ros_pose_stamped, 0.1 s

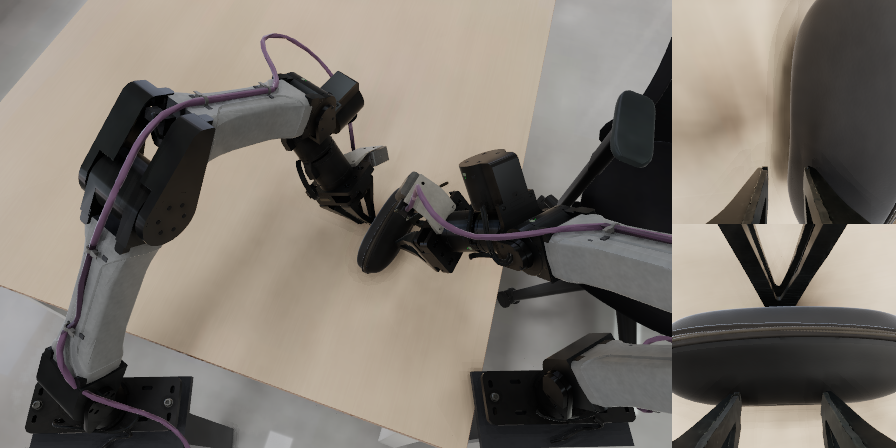R 239 -124 69, 35 57 -74, 85 -53 0, 41. L 280 -56 44, -38 -51 -77, -38 -68 63, 18. Camera -77 -2 727, 45 -1 -89, -2 -100 0
right_pose: {position: {x: 0.2390, y: -0.1238, z: 0.0686}, orientation: {x: -0.817, y: -0.451, z: -0.313, w: 0.175}}
right_gripper: {position: 0.0407}
left_pose: {position: {x: 0.2801, y: -0.0560, z: 0.0443}, orientation: {x: 0.907, y: -0.250, z: -0.120, w: 0.316}}
left_gripper: {position: 0.0176}

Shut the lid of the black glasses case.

right_pose: {position: {x: 0.2429, y: -0.1219, z: 0.0715}, orientation: {x: -0.817, y: -0.451, z: -0.315, w: 0.174}}
right_gripper: {position: 0.0401}
left_pose: {position: {x: 0.2789, y: -0.0670, z: 0.0639}, orientation: {x: 0.904, y: -0.261, z: -0.103, w: 0.323}}
left_gripper: {position: 0.0184}
